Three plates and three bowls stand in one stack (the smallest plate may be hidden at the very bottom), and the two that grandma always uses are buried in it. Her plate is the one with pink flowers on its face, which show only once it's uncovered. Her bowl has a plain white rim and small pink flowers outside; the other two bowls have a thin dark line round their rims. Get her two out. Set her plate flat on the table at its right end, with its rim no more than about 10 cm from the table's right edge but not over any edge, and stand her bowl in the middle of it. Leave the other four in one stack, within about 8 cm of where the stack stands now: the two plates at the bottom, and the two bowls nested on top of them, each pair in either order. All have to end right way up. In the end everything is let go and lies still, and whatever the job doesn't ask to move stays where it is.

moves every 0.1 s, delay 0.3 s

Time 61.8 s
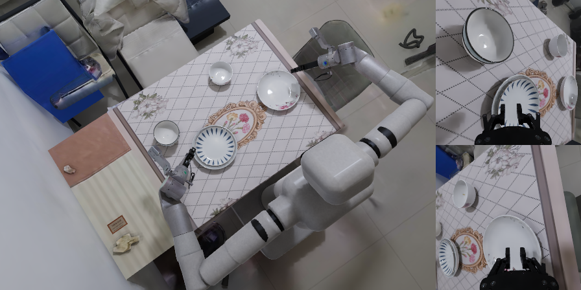C578 R585844413436576509573557538019e685787353 L468842318514576564558442556022e484788201

R501503499
R502503500
R502502500
R502503500
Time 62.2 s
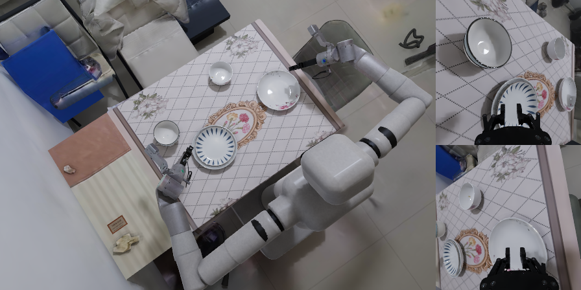C578 R584842413436576509573557538019e684786354 L467840318514576564559442556022e483786202

R502503500
R502503500
R502503500
R502503500
R502502500
R501502500
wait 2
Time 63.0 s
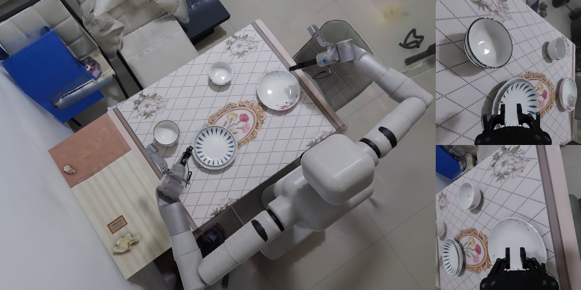C578 R584842413436576509573556538019e684786354 L467840318514576564559442557022e483786202

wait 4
L497501500500499501500e501502500
L488505500499497503500e500507503
L477510501497495505500e500514507
L468513503496493507500e498519513
L464513507495493508500e497522518
L463512511494493509500e495523525
